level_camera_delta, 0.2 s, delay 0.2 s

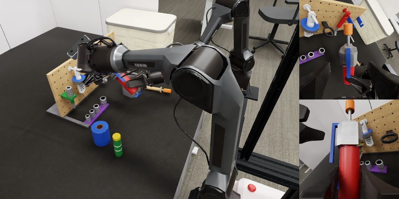R -71 471 664, -97 16 -18, -8 47 88, 38. L -130 378 622, 0 58 81, 71 -57 41, 70. Camera 639, 0 64 77, 100 -1 0

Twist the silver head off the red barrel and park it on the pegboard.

R500500500500500500462 L501502499499501497501
